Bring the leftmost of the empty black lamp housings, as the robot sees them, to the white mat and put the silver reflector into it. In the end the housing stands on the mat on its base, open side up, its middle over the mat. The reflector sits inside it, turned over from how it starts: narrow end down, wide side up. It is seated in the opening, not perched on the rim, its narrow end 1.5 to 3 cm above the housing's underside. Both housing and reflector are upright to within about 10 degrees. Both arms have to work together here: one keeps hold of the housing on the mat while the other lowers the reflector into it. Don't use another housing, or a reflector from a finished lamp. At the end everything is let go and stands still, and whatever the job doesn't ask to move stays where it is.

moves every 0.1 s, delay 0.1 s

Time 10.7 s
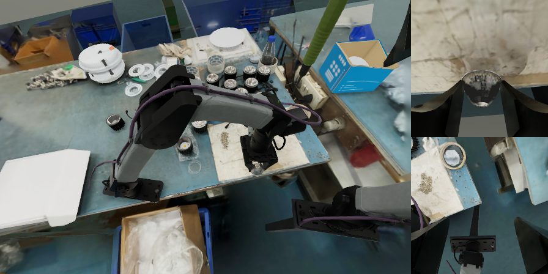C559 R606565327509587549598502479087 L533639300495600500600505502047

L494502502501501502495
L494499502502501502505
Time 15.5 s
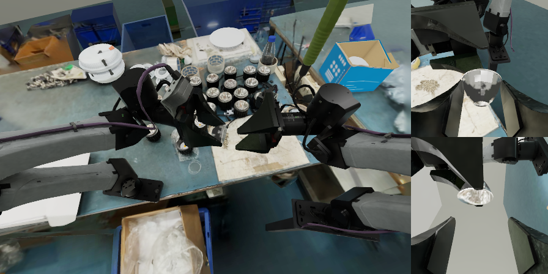C559 R509588299400501502501600495070 L504584303597499475475502403047

R479490511502497500500
R481492511502498500500
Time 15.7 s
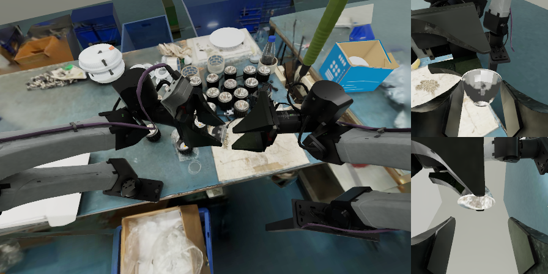C559 R507588300400501499501600494070 L504584303597499475475502403047

R484492511503499500500
R488494511503500500500
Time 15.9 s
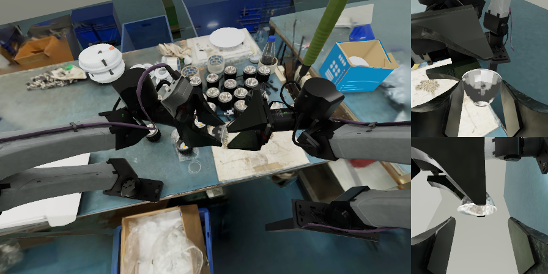C559 R504587300400501496501600494070 L504584303597499475475502403047

R490494510503501500500
R493495509503501500494
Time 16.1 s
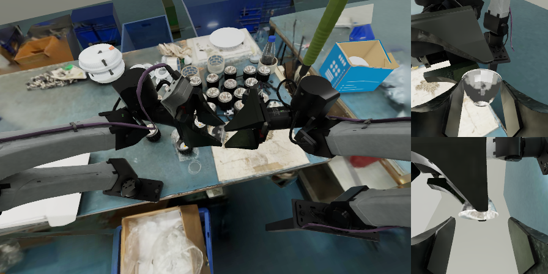C559 R503587300400501494502600494070 L504584303597499475475502403047

R494495508503502500494
R495495508503502500500
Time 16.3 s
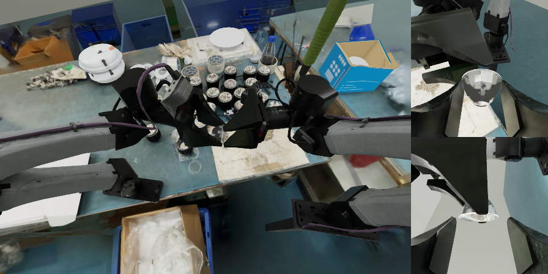C559 R502587301400501494502600494066 L504584303597499475475502403047

R495495507502502500500
R495495507
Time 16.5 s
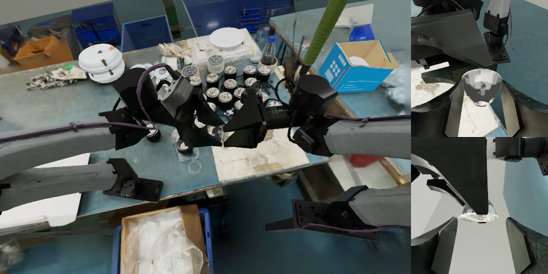C559 R502587301400501494502600495065 L504584303597499475475502403047

R495495507
R496496507502502500477
